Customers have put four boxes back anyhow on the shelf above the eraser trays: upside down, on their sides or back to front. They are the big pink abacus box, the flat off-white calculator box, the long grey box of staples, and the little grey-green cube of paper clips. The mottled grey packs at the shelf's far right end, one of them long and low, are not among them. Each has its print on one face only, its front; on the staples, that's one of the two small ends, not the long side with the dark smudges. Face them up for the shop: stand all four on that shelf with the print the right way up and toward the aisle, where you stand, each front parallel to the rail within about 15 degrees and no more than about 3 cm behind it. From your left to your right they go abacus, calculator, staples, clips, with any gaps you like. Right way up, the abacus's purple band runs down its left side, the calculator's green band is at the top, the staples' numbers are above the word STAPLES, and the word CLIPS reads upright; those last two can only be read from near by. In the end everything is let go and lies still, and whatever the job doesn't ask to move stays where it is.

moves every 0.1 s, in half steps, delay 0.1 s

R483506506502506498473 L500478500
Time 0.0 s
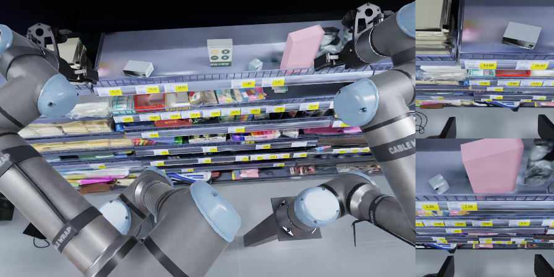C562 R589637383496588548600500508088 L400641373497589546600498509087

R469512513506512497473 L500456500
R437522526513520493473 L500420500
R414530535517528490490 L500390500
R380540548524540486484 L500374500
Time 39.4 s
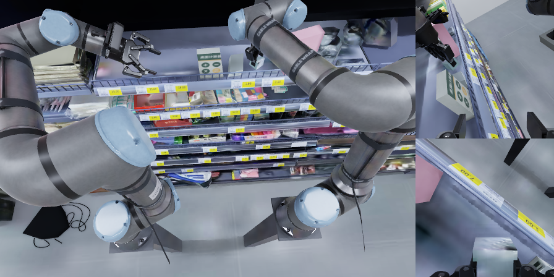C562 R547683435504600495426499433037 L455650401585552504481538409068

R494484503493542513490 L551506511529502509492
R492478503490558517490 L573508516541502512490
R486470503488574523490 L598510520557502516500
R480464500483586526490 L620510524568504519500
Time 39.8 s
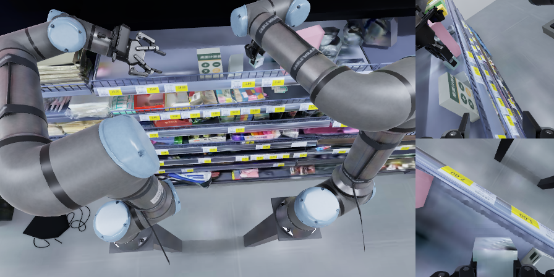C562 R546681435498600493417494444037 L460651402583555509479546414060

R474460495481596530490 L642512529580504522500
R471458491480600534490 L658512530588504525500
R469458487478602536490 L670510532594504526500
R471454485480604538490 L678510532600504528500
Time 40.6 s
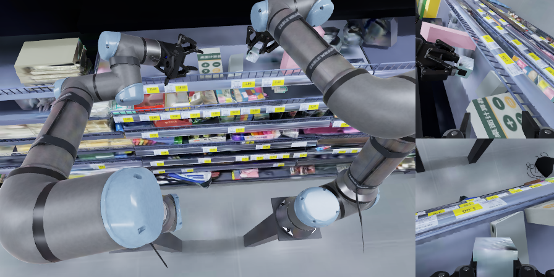C562 R540671433463593493409466523037 L492655410573555542463582457059

R494464483480584536490 L699510539604504527500
R495468485482576534490 L691510540596504522500
R497474488487562529490 L673512540583504519500
R499478490490552523490 L649512538567502513500
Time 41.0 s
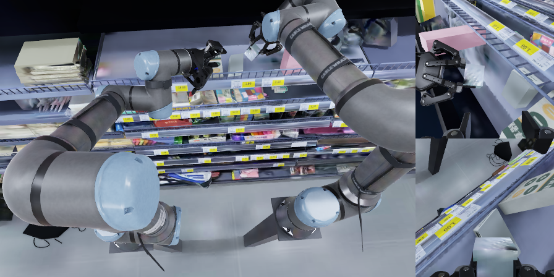C562 R539666431449586502430456556037 L512657415568544559452587491059

R501486494492536515490 L617512536549502509500
R500492496495522510490 L593514536533502507500
R500496496495512506490 L562512526522500504500
R502500498498506504490 L538508518512500503500
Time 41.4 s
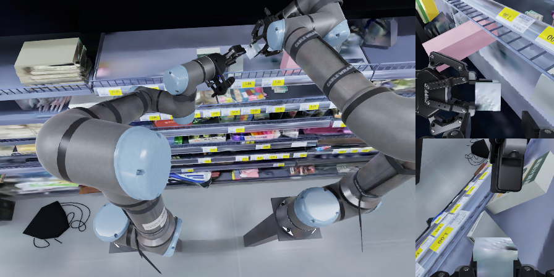C562 R538664430443582509444454569037 L527658420567532567448585511059

L521506510506500501500
L512502505
L506502503
L504502502
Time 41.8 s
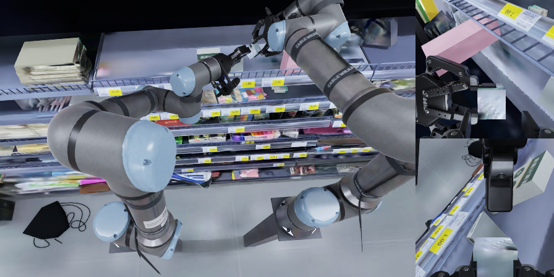C562 R538664430443581509446454570037 L531659421567530568447584514059

hold
hold
hold
hold
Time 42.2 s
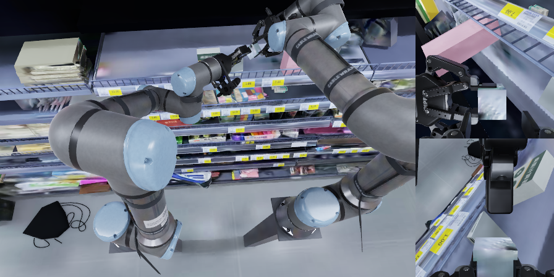C562 R539664430442581509446454570037 L531659421567530568448584515059

hold
L516504516502500502500
L533510530
L548518545
L559522556
L555522554
L549520549
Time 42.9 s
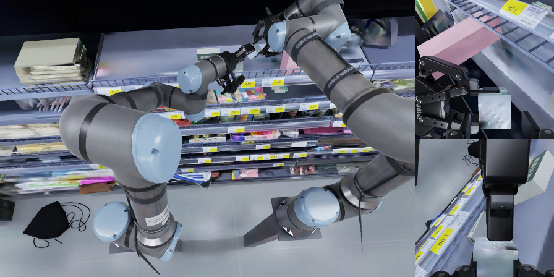C562 R539664430443581509446454570037 L536661426567530568447583515059

L535516536502500500460
L522510522500500500460
L513506513500500500460
L507504507
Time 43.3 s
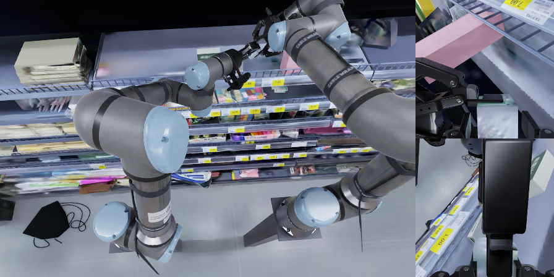C562 R539664430443581509446454570037 L541663431567530568447583516053

L504502502500500500460
L502502500500500500467
L502502500500500500468
R496500498 L500500500500500500468
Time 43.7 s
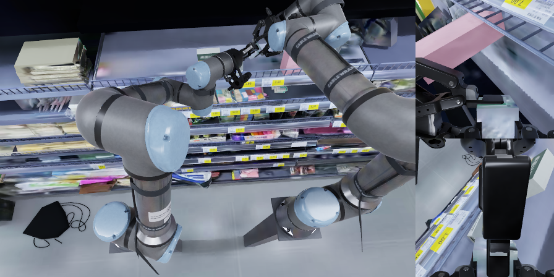C562 R539664430443582510446454570037 L541663431567530568447583516033

R496500498
R496498498
R496498498500500500518
R496498498500500500518
R508482499500500500518
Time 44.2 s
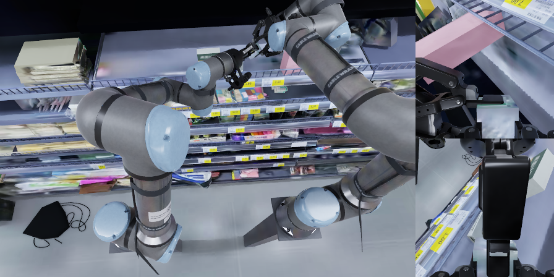C562 R539664430443582510446454570037 L541663432567530569447583516033

R518464498500500500518
R535448488500500500516
R551438477
R564442448
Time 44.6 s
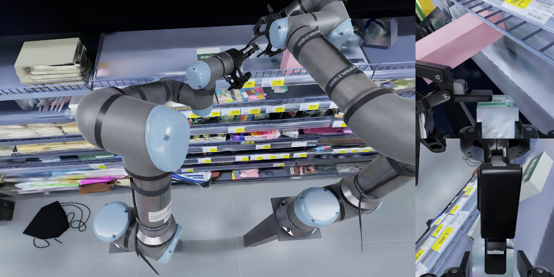C562 R540661430443582509446454570055 L541663432567530569447583516033

R572448425
R576466387
R577482355
R573500335 L504504500493502509490
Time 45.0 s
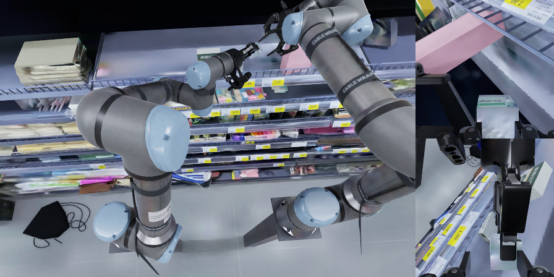C562 R548654422443582510446454570055 L541663432567530568447583516033

R568510324 L506510503486504517490
R558518331 L512516505472508533490
R550522342 L517520508463512544490
R540522367 L521526508450514559490
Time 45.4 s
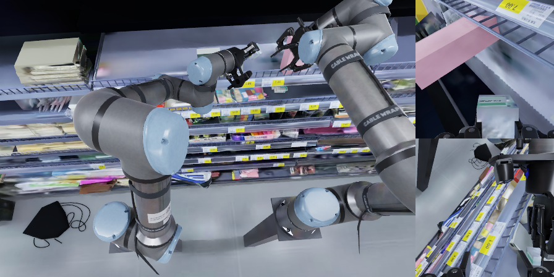C562 R556654402443582510446454570055 L542665432565538565442580512033

R534522387 L523530508442518570490
R522516422 L523534506436518576490
R515512449 L524536504433520582490
R509508471 L522540502433520580490
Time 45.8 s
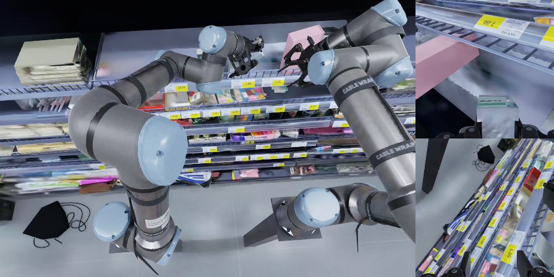C562 R560656388443582510446454570055 L545669434555567550423564499033

R506506484 L522546500433520580490
R505504492 L519548496438518572490
R502504496 L517548494445516565490
R502502498 L513544491456514552490
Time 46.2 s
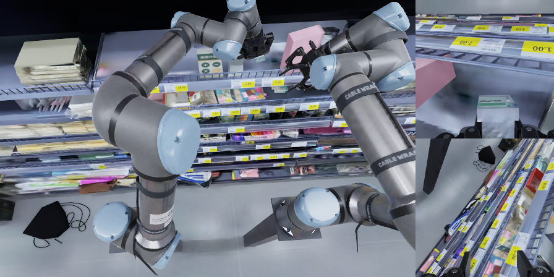C562 R561657386443582510446454570055 L548674435532591524407535492033

L509542491465512543490
L507532493477508528490
L504522496486504519490
L502514498493502509490
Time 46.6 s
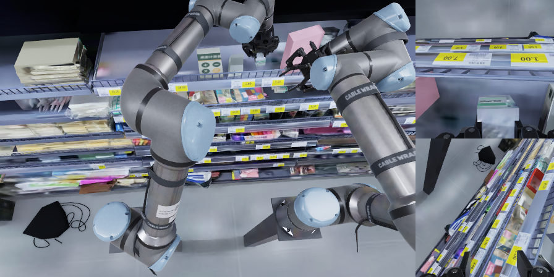C562 R561657385443582510446454570055 L549679434515598508401516493033

L502508500495502506490
L500504500
hold
hold
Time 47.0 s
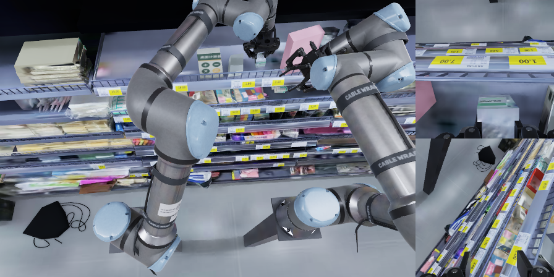C562 R561657385443582510446454570055 L549680434512599506401513494033

hold
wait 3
L502510498494500503490
L504520496485502509490
L505536494479502512490
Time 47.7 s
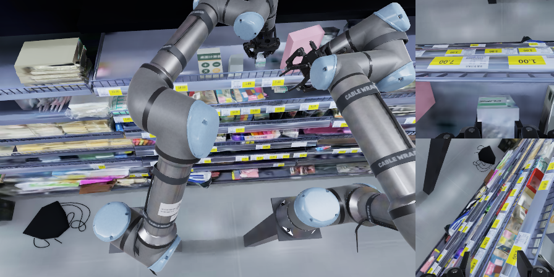C562 R561657385443582510446454570055 L549680434511599504401512494033

L505550492476504514490
L503554492481504512490
L503556494487502507490
L500542496491502505519
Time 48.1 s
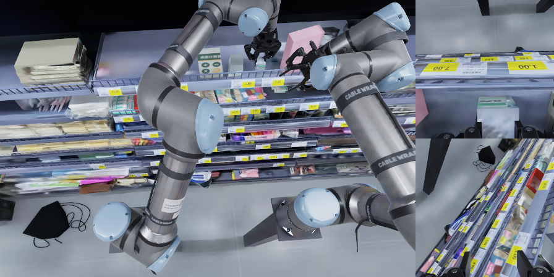C562 R561657385443582510446454570055 L550685433506600496400506494033

L500528498496500502519
L500516498498500502519
L500508498498500500518
L498480500498500500518
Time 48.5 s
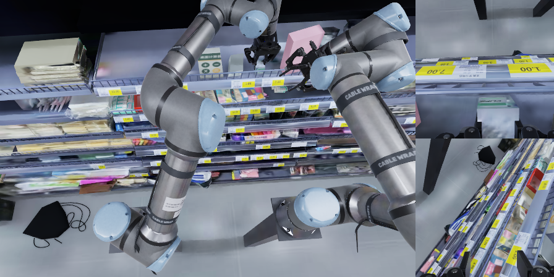C562 R561657385443582510446454570055 L550689433505600494400505495041

L498456504
L498430504502504498500
L496412504507508495500
L498410502517522490518
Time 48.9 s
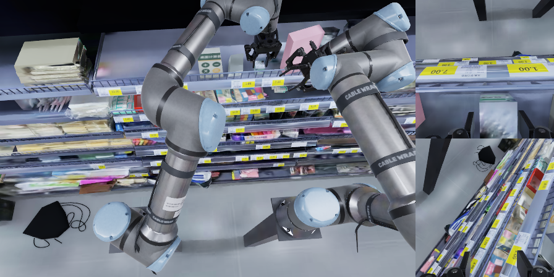C562 R561657385443582510446454570055 L550685433505600493400505495051

L502410500526534483518
L508412497539550476518
L515424491545564469518
L519436488554574465508
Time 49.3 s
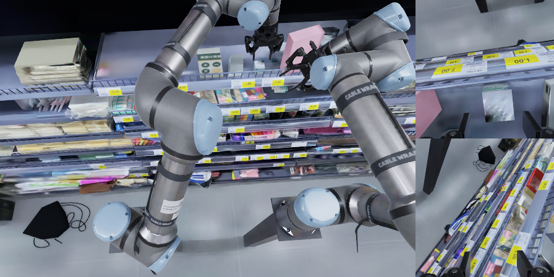C562 R561657385443582510446454570055 L550675433511599501401511509065

L524444486558580464500
L526450485560582462500
L526456483562584462500
L528460483562584462500
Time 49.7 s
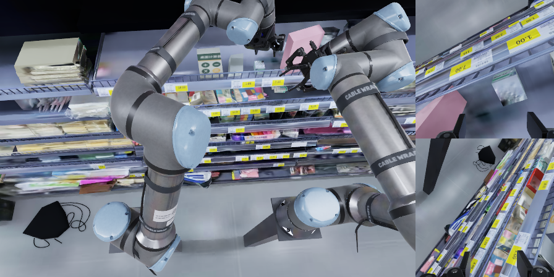C562 R561657385443582510446454570055 L554669432529594517412519543069

L530464483562586462500
L534470485560582462500
L537476488558580464500
L541486490552570467500
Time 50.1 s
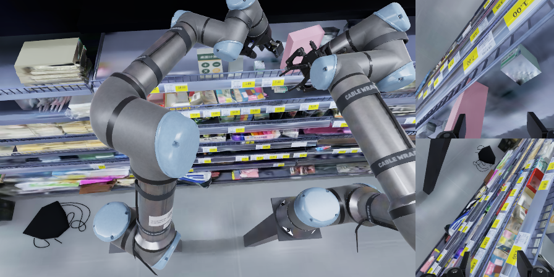C562 R561657385443582510446454570055 L558666430551582525436517575069

L545494495547562471500
L544504499536548478500
L546514503530538483500
L534516503519526488500
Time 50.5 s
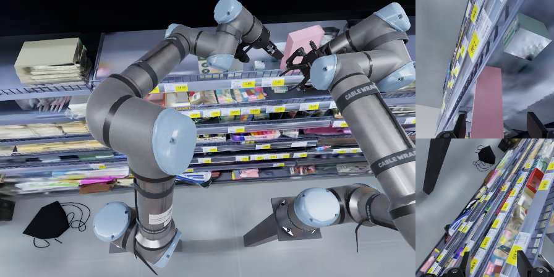C562 R561657385443582510446454570055 L563665429567570524460507592069

L522512504511516493500
L512506503506508497500
L504504502
hold
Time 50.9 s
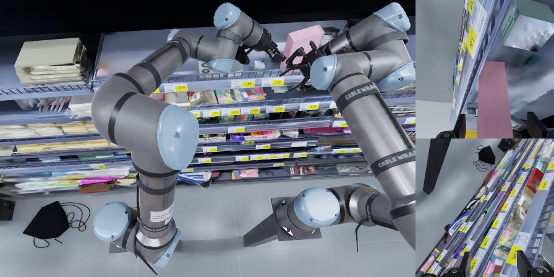C562 R561657385443582510446454570055 L567666430571566522468502595069

hold
hold
hold
L516512506
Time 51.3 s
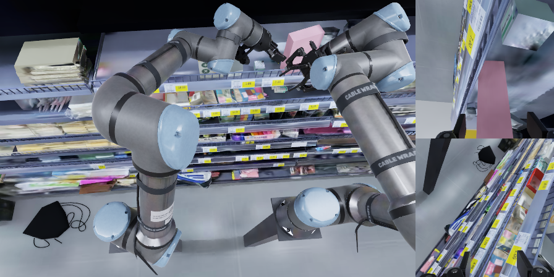C562 R561657385443582510446454570055 L567666430572566523469502595069

L529526511500502498500
L547540517
L562550521
L562550519
L558546518
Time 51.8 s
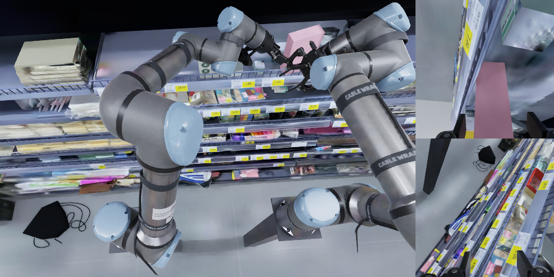C562 R561657385443582510446454570055 L571671432572565522469502595069

L543534512500500500460
L529522507500500500460
L518512504500500500460
L512506501
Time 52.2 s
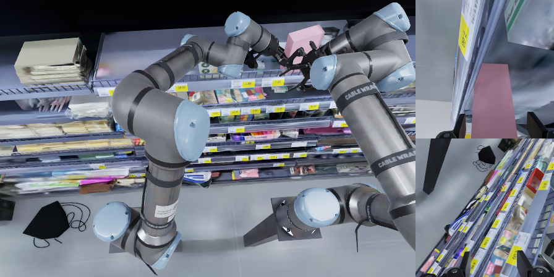C562 R561657385443582510446454570055 L576676434572565522470502595064

L508502501500500500460
L506502501500500500460
L502486502500500500461
L498470502500500500461
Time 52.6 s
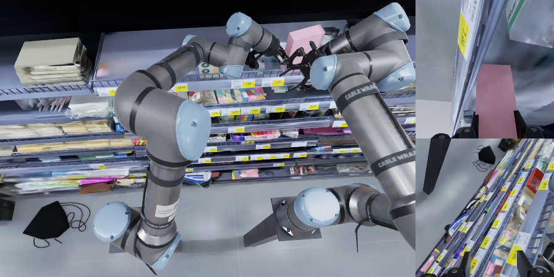C562 R561657385443582510446454570055 L578676434573565522470502595040

L493456505498498500461
L489444507498496498490
L489448505
L489460505
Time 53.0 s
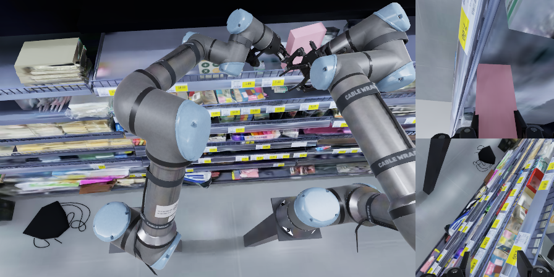C562 R561657385443582510446454570055 L578673434572566522469503595040

L494472503
L494482501
L496486502
L496488502
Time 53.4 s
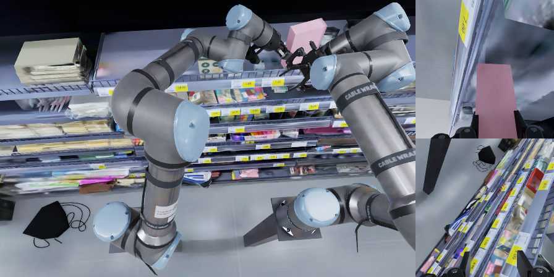C562 R561657385443582510446454570055 L577670435573565522468503595040

L498492502
L498496500
hold
hold
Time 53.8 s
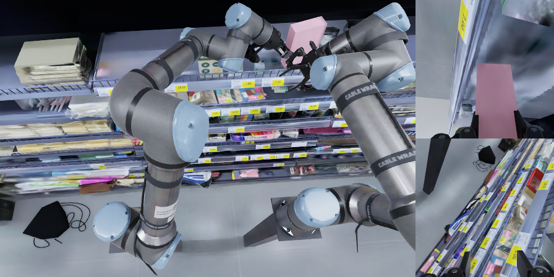C562 R561657385443582510446454570055 L576668435573565523468503595040

L500504500
L502504500
L502506500
L502504500
L500504500
L500504500
L500504500
L500504500
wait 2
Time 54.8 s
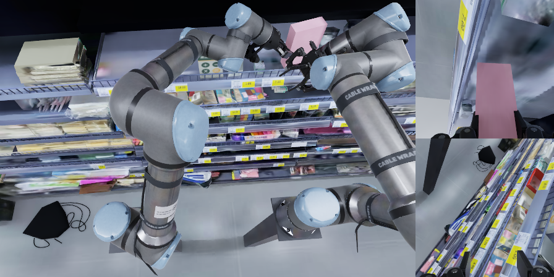C562 R561657385443582510446454570055 L576669435573565523468503595040

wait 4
L492482503496496498490
L481466506494490495490
L466440500487484491490
L450418493481476488490
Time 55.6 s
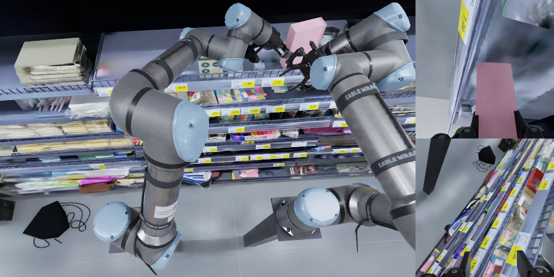C562 R561657385443582510446454570055 L576668435573565523467504594040

L434408477468466483490
L420404462458458482490
L405406450444450478490
L391410443436442477490
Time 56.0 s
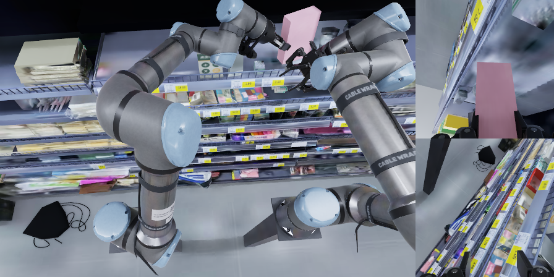C562 R561657385443582510446454570055 L569658433574563525456517588040

L382414439428436474490
L375418441424432476490
L367422444420432476490
L363424448420432476490
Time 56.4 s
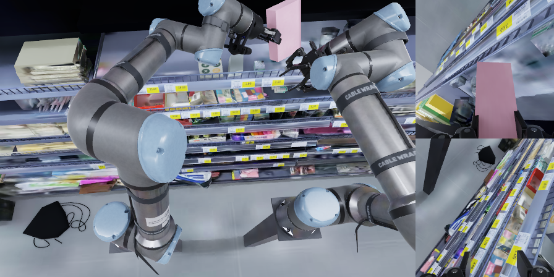C562 R561657385443582510446454570055 L555648426573563525439545565040

L354428453418432475490
L350428454418432477490
L341430459416434477490
L335430463416434477490
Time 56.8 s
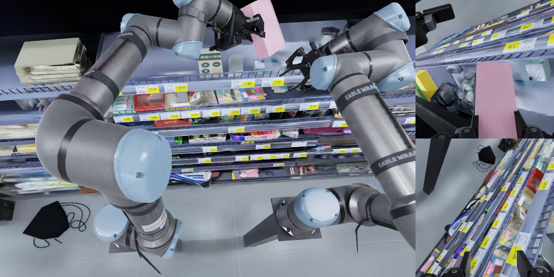C562 R561657385443582510446454570055 L538640421572565524431567527040

L324432468414436477490
L316432471414438477490
L308436470414442477490
L302438469416444477490
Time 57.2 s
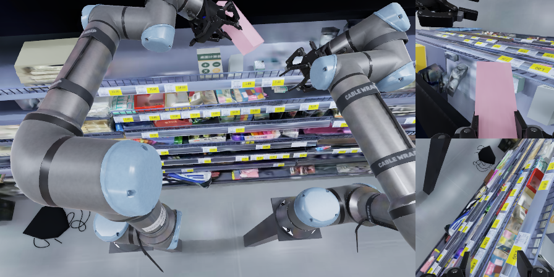C562 R561657385443582510446454570055 L518632417572566520436575483040

L296454467417446481490
L293468464417448483490
L295492463419452486490
L301512461421454488490
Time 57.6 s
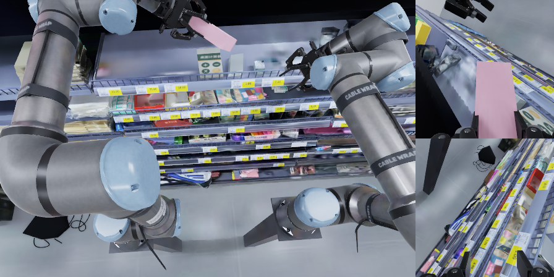C562 R561657385443582510446454570055 L493627413574566513450566444040

L319532465427454488490
L336548471433456491490
L365562488440456494490
L387568500448456495490
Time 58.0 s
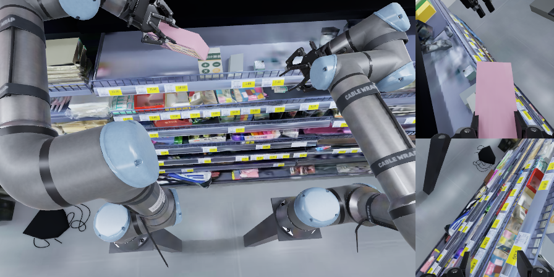C562 R561657385443582510446454570055 L471630410575566507466547419040

L417578526452454495490
L441586548454454495490
L465588571456454497490
L483588589454456499490
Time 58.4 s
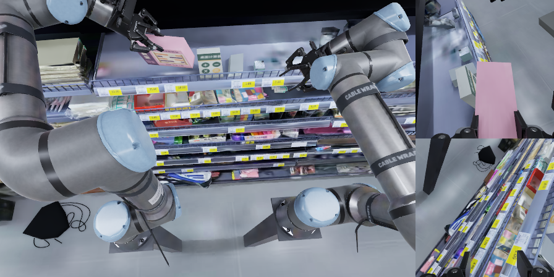C562 R561657385443582510446454570055 L460639412575566507483529406040

L497582588455462503490
L508576581455468507490
L512566564461476508490
L513558550465482508490
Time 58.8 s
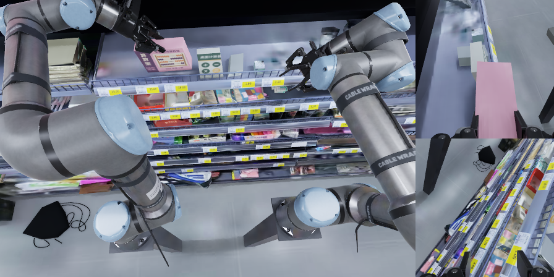C562 R561657385443582510446454570055 L459650422573568506499510401040

L511542531475490507490
L506526519485494505490
L505514511492498503490
L501506506
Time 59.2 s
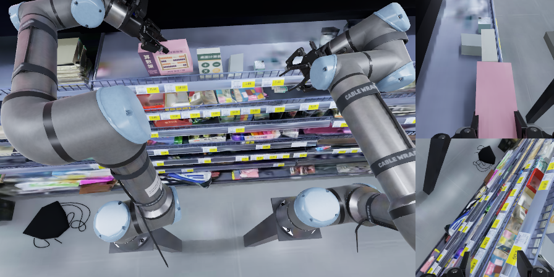C562 R561657385443582510446454570055 L460655426571571502504499400040

hold
hold
hold
hold
